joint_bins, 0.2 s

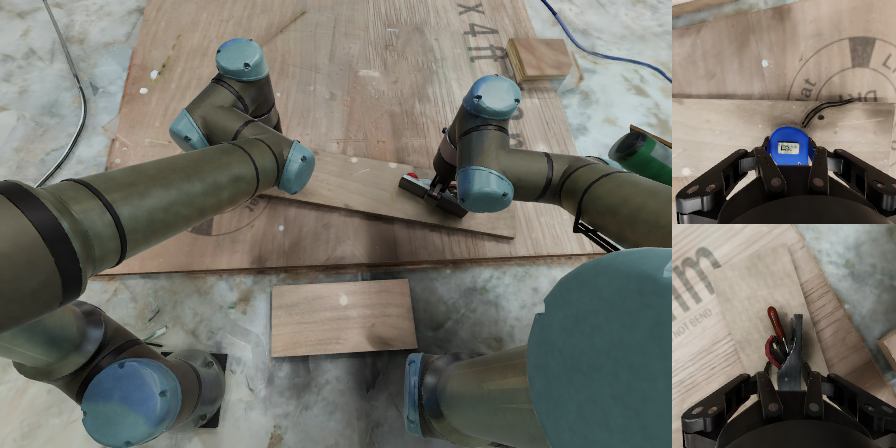R joints 84 -84 129 -136 -90 -67, 434 -217 48, 0 0 -100, -88 48 0, 52. L joints 60 -76 117 -131 -91 -21, 498 166 45, 0 0 -100, 14 99 0, 59. Camera 73 12 750, 36 0 -93, 2 -100 1

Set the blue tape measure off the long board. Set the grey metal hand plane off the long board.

128 128 128 128 128 128 31 128 128 127 130 129 128 57
